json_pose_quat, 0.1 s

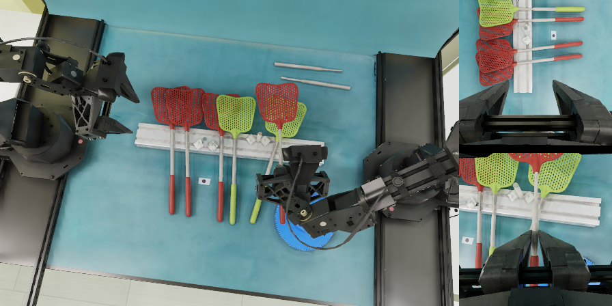R -30 -138 123, 65 18 -74, 17 -98 -9, 8. L 15 195 241, 0 -56 -83, -100 0 0, 61. Camera -239 -27 897, 29 2 -96, 11 -99 1
{"right": {"position": [-0.030, -0.138, 0.123], "rotation": [0.073, -0.930, -0.066, -0.355], "gripper": 0.008}, "left": {"position": [0.015, 0.195, 0.241], "rotation": [0.206, 0.675, -0.678, 0.206], "gripper": 0.061}}

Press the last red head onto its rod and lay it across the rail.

{"right": {"position": [-0.030, -0.145, 0.111], "rotation": [0.039, -0.927, 0.024, -0.373], "gripper": 0.000}, "left": {"rotation": [0.206, 0.676, -0.677, 0.206], "gripper": 0.062}}
